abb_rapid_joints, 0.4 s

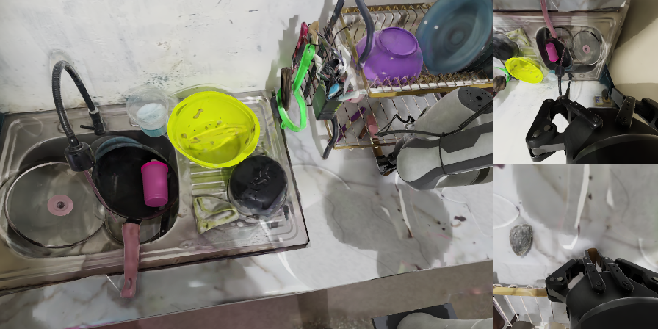R joints -14 12 4 -153 -7 169 -5, 428 -446 30, 6 -1 -100, -1 100 -1, 21. L joints 1 -64 9 -161 2 127 5, 350 434 400, 49 -3 -87, 1 100 -3, 87. Camera 127 58 794, 43 -14 -89, -17 -98 7
T_ROB_R: MoveAbsJ [-14.1,11.8,4.3,-152.7,-7.5,168.6,-4.5], vmax, fine, tool0;
T_ROB_R: g_MoveTo 20.8;
T_ROB_L: MoveAbsJ [1.4,-63.7,8.5,-161.2,2.1,127.0,5.3], vmax, fine, tool0;
T_ROB_L: g_MoveTo 87.5;

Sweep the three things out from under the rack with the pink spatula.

T_ROB_R: MoveAbsJ [-15.5,-0.3,3.3,-165.9,-5.5,165.7,-5.7], vmax, fine, tool0;
T_ROB_R: g_MoveTo 0.0;
